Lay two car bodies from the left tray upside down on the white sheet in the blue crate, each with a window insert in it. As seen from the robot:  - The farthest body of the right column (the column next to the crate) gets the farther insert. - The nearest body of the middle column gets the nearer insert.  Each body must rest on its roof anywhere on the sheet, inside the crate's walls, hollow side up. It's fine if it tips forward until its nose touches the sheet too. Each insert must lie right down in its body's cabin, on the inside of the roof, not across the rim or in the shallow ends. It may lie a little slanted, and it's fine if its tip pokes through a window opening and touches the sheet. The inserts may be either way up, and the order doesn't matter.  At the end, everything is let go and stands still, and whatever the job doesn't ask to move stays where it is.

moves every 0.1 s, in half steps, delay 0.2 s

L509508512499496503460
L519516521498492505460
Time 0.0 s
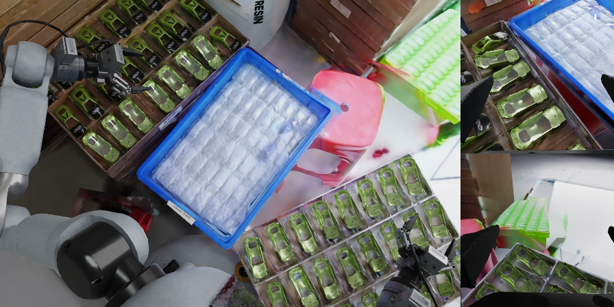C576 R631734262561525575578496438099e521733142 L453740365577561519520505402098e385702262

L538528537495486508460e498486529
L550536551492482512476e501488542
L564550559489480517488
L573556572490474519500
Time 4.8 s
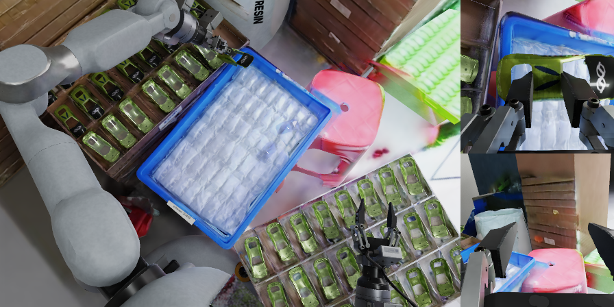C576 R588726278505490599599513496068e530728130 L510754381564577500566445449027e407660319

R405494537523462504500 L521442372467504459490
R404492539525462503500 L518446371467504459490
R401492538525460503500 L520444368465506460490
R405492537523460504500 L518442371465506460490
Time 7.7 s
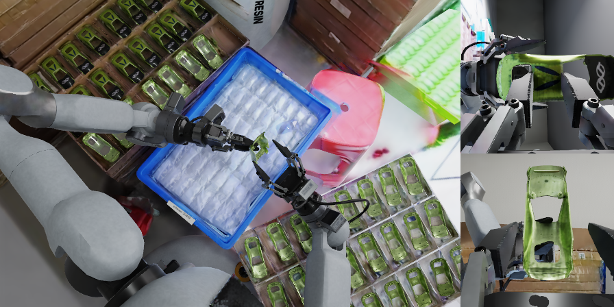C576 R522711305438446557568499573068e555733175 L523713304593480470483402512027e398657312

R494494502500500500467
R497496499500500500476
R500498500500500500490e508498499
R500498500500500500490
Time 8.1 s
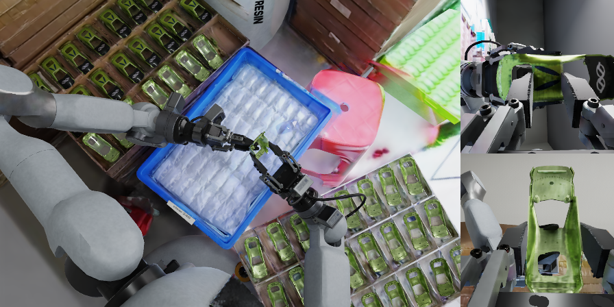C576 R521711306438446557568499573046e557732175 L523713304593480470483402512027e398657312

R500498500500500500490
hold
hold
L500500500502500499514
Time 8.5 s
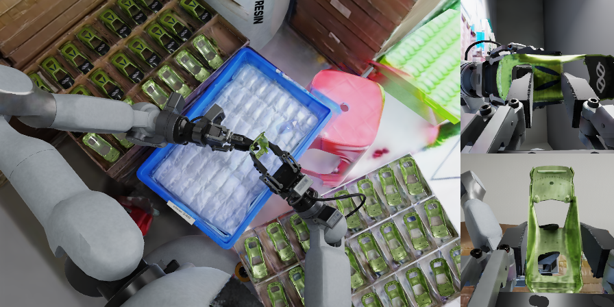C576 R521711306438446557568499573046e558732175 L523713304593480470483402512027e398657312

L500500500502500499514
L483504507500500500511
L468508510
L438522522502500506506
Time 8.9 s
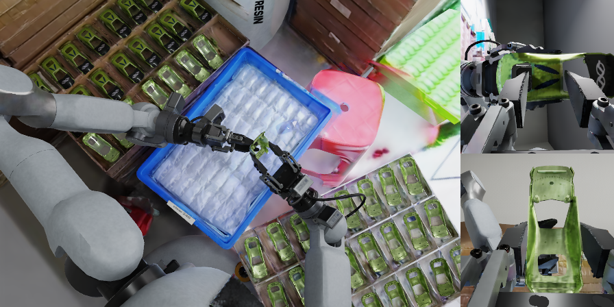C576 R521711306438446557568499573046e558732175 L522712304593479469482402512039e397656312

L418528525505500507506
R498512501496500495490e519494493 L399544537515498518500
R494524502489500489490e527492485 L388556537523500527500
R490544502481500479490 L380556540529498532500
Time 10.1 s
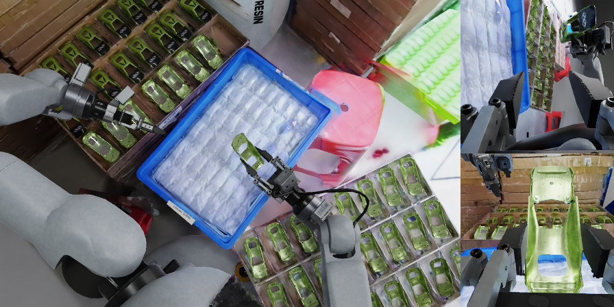C576 R515744309429514569570501571046e574724168 L459740322587541472530412464045e387632296

R476578505463500461490 L377554537529500532500
R473576508464500462490 L376554535529500532500
R471576509464500462490 L376554535529500532500
R475576508467498464490 L376552535529500532500e511484506
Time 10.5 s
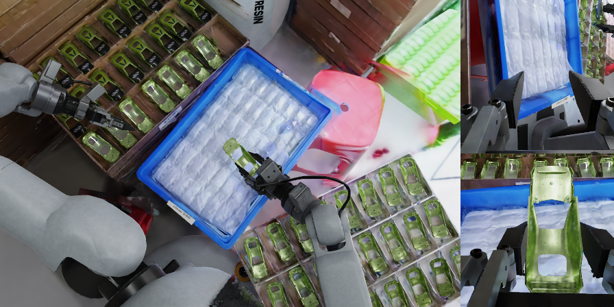C576 R512762310440552561571500570046e578720177 L434751330575564483547430446045e387628294

R479576508467498465490 L376552535529500532500e513486510
R488576507474500471490 L375552531529498532500
R501582502481498473490e544408607 L375552531529500532500
R506574498488498485490 L376550529528500532500
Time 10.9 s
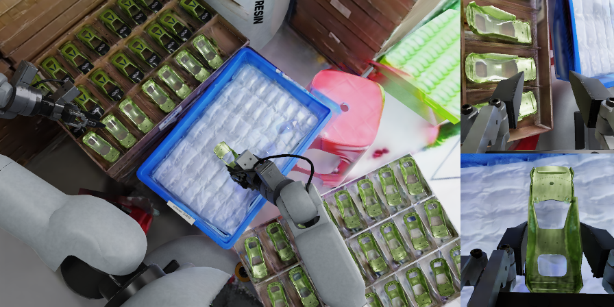C576 R507776312455576546572500570046e582713194 L409762338559581500560456432045e388626294

R506556498496498495490 L381550531527500530500
R506538500 L394544524523500527500
R499528498e502490512 L405538522520500524500
R496512500e507480517 L427528516515500518500e509520522
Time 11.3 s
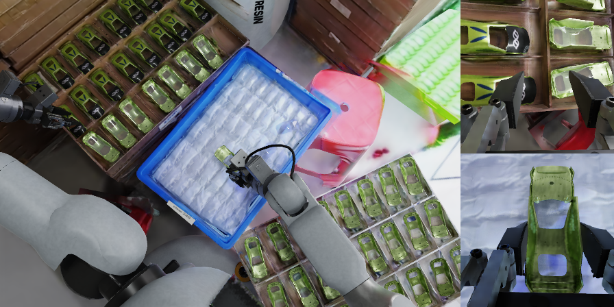C576 R508788311460581542571499570046e586705205 L386772344541590517566484426045e388628296

R501504502 L444522511512500515500e510520520
R501500504 L456518508509500512500
L464514506507500508500
Re507484512 L478508504504500505500
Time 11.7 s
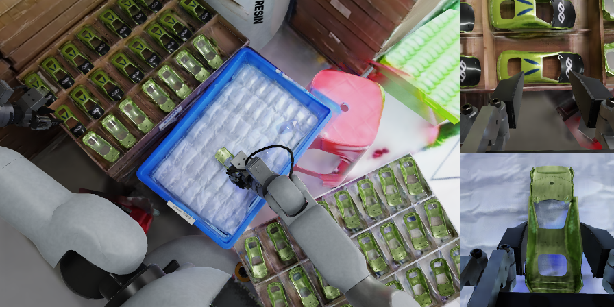C576 R508789311459581542571500570046e586703207 L374777347531591526566498425045e390632299

Re507484512 L488502502
L494500502
hold
hold
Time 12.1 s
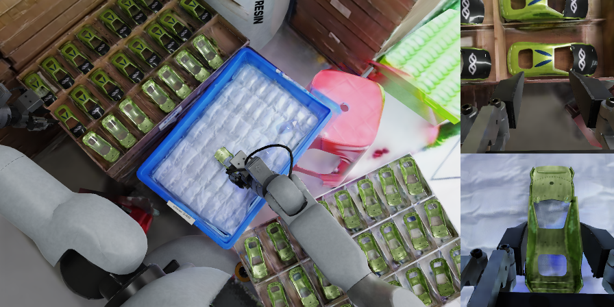C576 R507789311459581542571500570046e587701208 L372778348530591527566501425045e390633300

hold
hold
hold
hold
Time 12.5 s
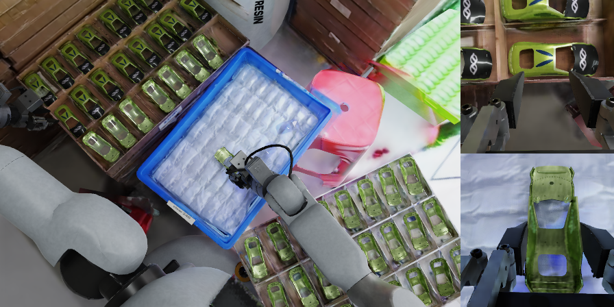C576 R507789311459581542571500570046e587701208 L372778348530592527566501425045e390633300

hold
R500500500500500500516 L503512503
R500500500500500500516 L509524507
R506484493500500500512 L516538513500502500500
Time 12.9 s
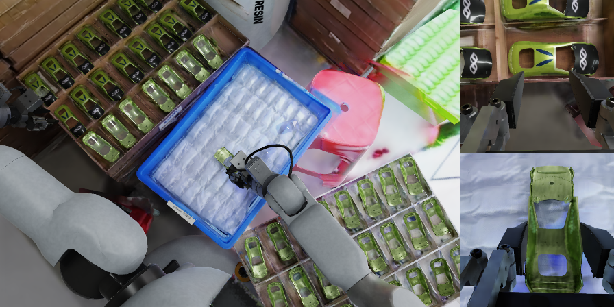C576 R507789311459581542571500570048e588700208 L371779348529592527566501425045e390635301

R513470489e528466500 L517546517
R522444479e544450492 L518544519
R530428471 L515538518501502497500
R524432469 L508522514
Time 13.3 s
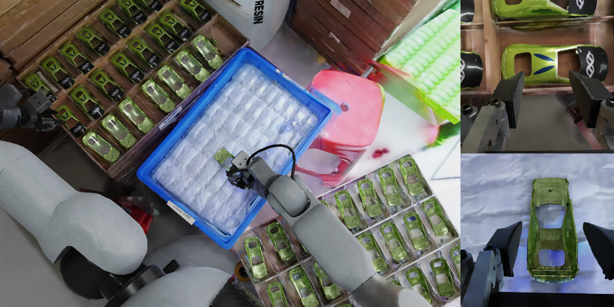C576 R510783310459581542572500570059e591697206 L375788350529592526566501425045e391641304

R517436476 L504512509
R511456483e530446499 L502504506503500501472
R507472491e524442512 L505502502502500499472
R508492493 L507500502501500497480
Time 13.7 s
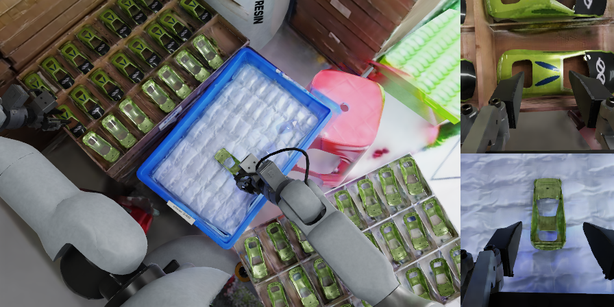C576 R514771305458580542572500570059e598689203 L375792352529592527565502424037e393645306

R502500493 L503498503500500500491
R500502494 L503498503500500500491
R500500496 L503498503502500499491
L505498502
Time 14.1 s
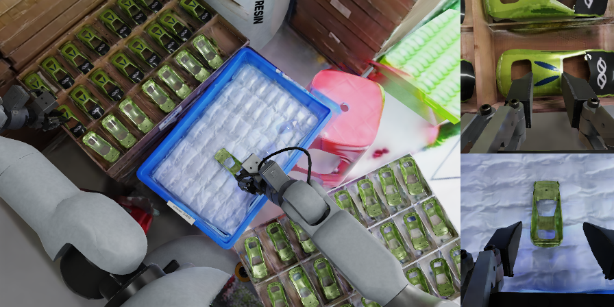C576 R515770304459581542571499570059e600683205 L375792352529592527565501424027e393645306

L505500502
hold
hold
hold
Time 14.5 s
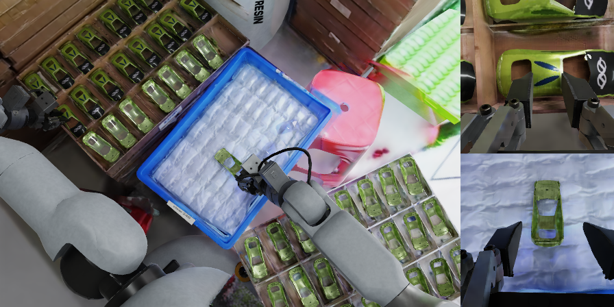C576 R515770304459581543571499570060e601683203 L376791352530591527565502424027e392642305

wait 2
R502494499503500503508 L503480501
R502490499507500506508 L500462500
R505486496510500509506e518476485 L507430502499500496490
R502482495511498513500e519472482 L520408496496500495490
R512476493516498513500 L565412485485498484490
R512470493518498519500 L610430468475498473490
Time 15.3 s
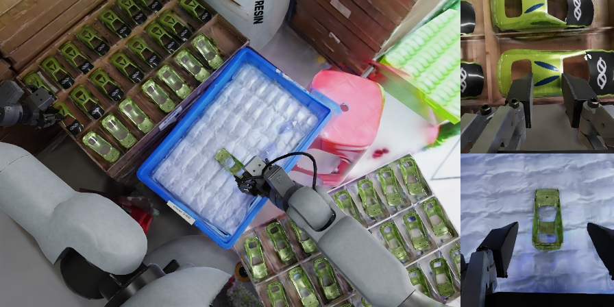C576 R515767304453575548571499570067e603681199 L376779352530592526565500424027e390635301

R509464490520498524500 L635444461472500468490
R512462491523500525500 L631446462472500468490
R514460492525500527500 L629450463471500468490e507480497
R512458493525498527500 L629448463471500470490e508486503
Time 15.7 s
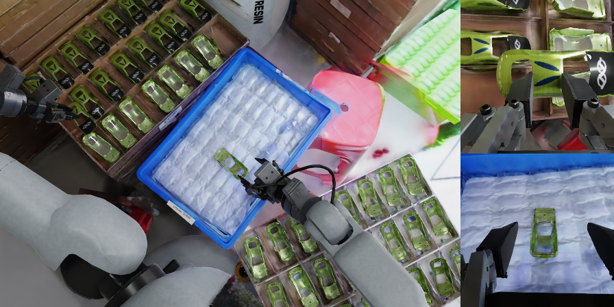C576 R518759303442558558570499571067e607681189 L400766343548587508564472428027e389625295

R518460495525500527500 L623450459471500470490
R520462496525502527500 L625448458471498468490
R519464495525500525500 L626448460471498468490
R519464495525500525500 L630448460471500468490
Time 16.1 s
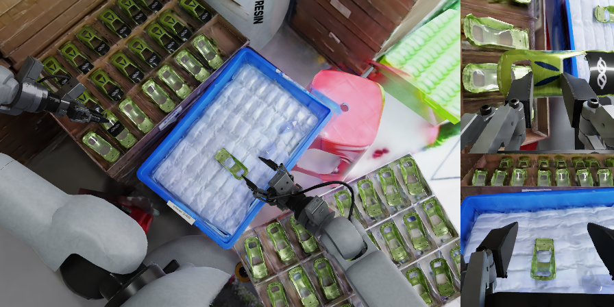C576 R519749302432532566570500572067e607686179 L425755335566575492555444438027e389623294

R523462498525500527500e480544471 L628448459471500468490
R522464496523500527500e475548475 L628446459471500468490
R523464500523502527500 L628446459471500468490e509518522
R521462498525502525500 L630446458471500468490e510524526
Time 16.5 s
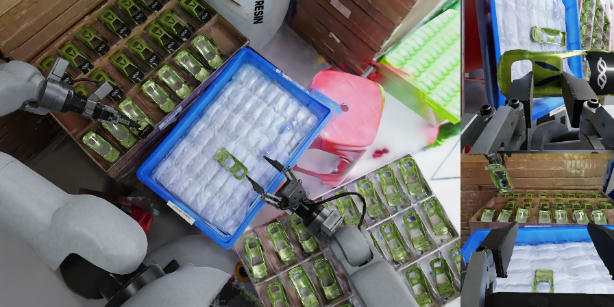C576 R522739300427505568568500573067e604693174 L451745327581555479541422454027e389626296

R518464497525500525500 L624448454469500469490
R516462498525500527500e451568491 L624446454469500469490
R517466500525500525500e442574488 L625444456471500468490
R522464500523502525500 L627442457471500468490
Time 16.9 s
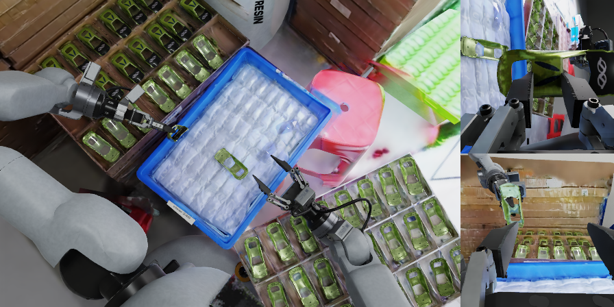C576 R525730299428479566568499574067e598702172 L477734319591530470523406473027e390632301

R520468503519502521500 L625444456471502468490
R515476501517502517500e448550503 L623444457471502468490
R510480498515500516500e442556499 L610450462472500472490
R513480501513502516500 L597454467475500475490
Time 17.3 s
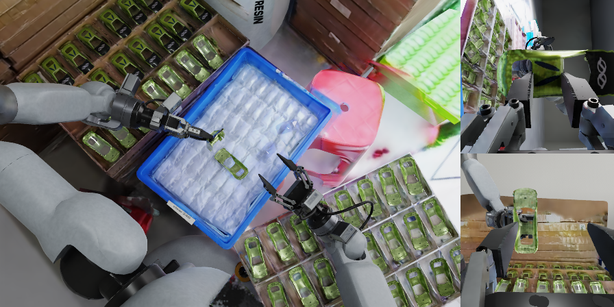C576 R528722298433458561568498574067e589712173 L503723311594503467501400494027e392644306

R512486504511502511500 L573464474482500481490
R507492502507502506500e461530500 L555472481488500485490
R505494502504502505500e457532495 L541480489491500488490
R507492502505502507500 L532482490492500490490
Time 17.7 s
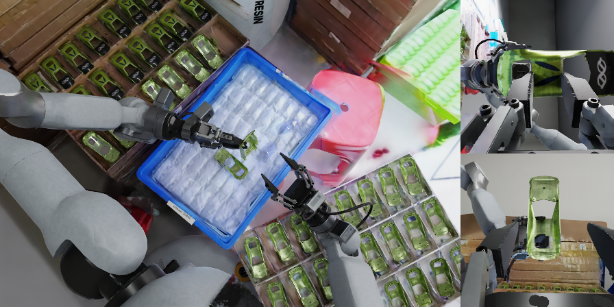C576 R529719297436449557568498574067e581719173 L518716305594485469487401508027e396654310

R505496502 L518488495496500495490
L506492500
L501494504
L501496502
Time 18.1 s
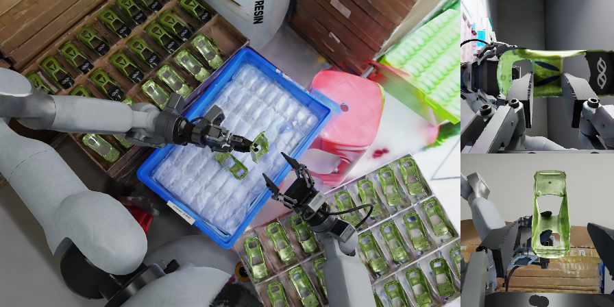C576 R530718297438446557568499573067e577722173 L522714304593481469484402512027e397658311

hold
L501496502
L501496502
L501496502
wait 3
R492492507
R485484517
R471474526e471518509
R464466533e460524513
R471464531
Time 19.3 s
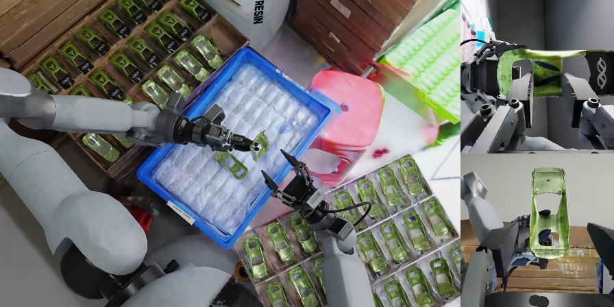C576 R527717301437447557568498573067e575723174 L523713304593481469483402512027e397658311

R478468526
R482480515
R487486510e473514502
R491494504499498498468e467518498
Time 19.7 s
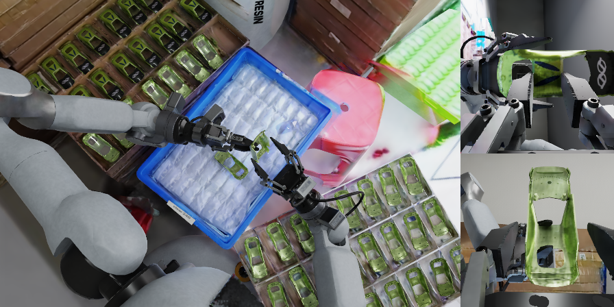C576 R522711306439445557569499573067e570726176 L523713304593480469483402512027e397658311

R501494502500500500468
R503496501500500500477
R500498500500500500490
R500498500500500500490
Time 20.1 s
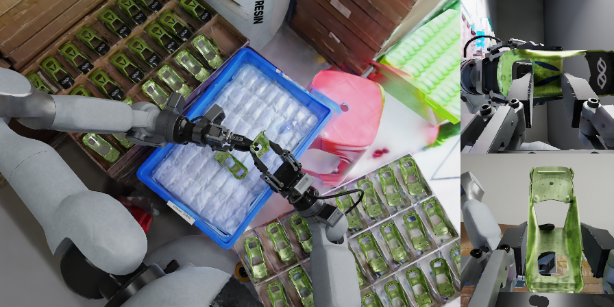C576 R521710306438446557568499573046e567728176 L523713304593480469483402512027e397658311

R500498500500500500490
L500502500500500500514
L500502500500500500514
L484504504500500500511
Re484508498 L469508510
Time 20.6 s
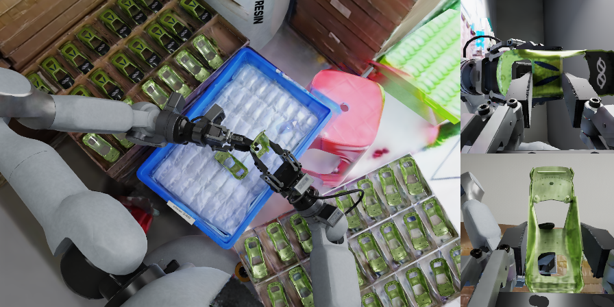C576 R521710306438446557568499573046e566728176 L522713304593480469482402512038e397657311

Re480510499 L450528521505502509519
L440542528510504513518
R495510498496500495490 L479556534522510524512
R488522496489500489490 L521568533533518535500
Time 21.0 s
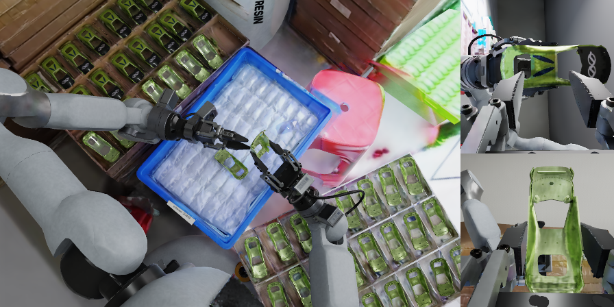C576 R521710307438446557568499573046e565729175 L514715308593484467486401509055e396656311

R482544492481500479490 L545554538539520534500
R474558489475500473490 L546554540539518534500
R466572483468500467490e524488446 L544556536537520535500
R459578482466500462490e523486448 L544554536537520535500
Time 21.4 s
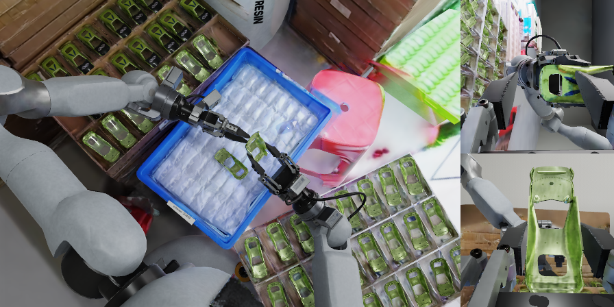C576 R518720306432464564569499573046e568727170 L520730314587518454512402484057e398657312

R459578482464502462490 L545554538536520533500
R460576481464500462490 L543556535537520535500
R455576479463498461490 L542574542543524544500e610432573
R459578482463500461490 L549574554551526549500e635418576
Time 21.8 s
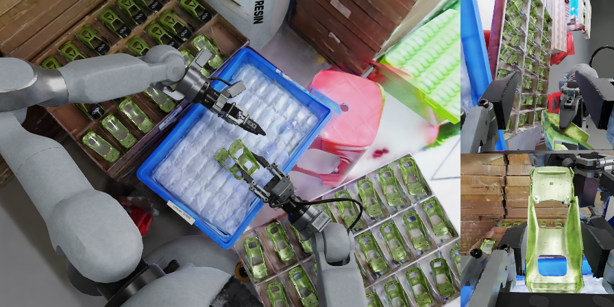C576 R511739303428503570570501572046e574724162 L528741318575545451528412462057e408657318

R456578481465500460490 L545574566556526551500e650412571
R456580481463498461490 L542560563549524543500e645424549
R455576483464498462490 L535562546539520539500
R456576485464500462490e487508567 L533564541539520539500
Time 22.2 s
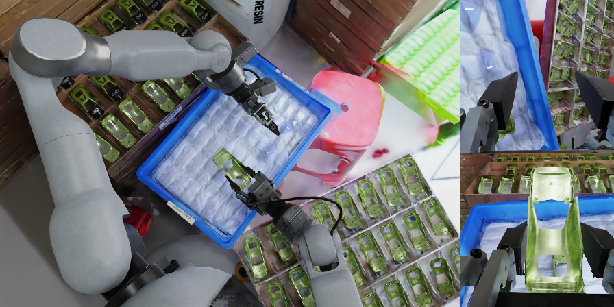C576 R504759299436544564571500571046e578722166 L538754327547579461541441431057e433645330

R457576484464500462490 L537558539538520537500e661456506
R458572486467498465490 L536558538535520536500e672460489
R476578488475494469490e585370671 L529552540534516532500
R498596484478496470490e535404634 L526546539530514527500
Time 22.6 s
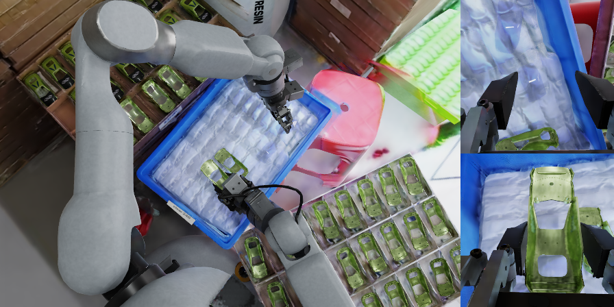C576 R495772297450571550572502569046e582716183 L546767334519596479541473413057e463638332

R508582488488498481490 L515538528521510522500e615490466
R507558495498498494490 L509530524517508517500e594492466
R506540500e504484520 L506520526513506512500
R504528499e506476526 L508514521510504509500
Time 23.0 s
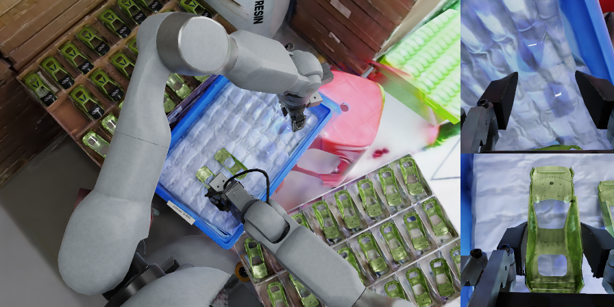C576 R494786295459581542571499570046e589702203 L550774338502600494536493407057e487635326

R505514502 L498512511507502506500e536496482
R506508500 L496506506e519494488
R503504501 L494502507
R503502501 L498500505
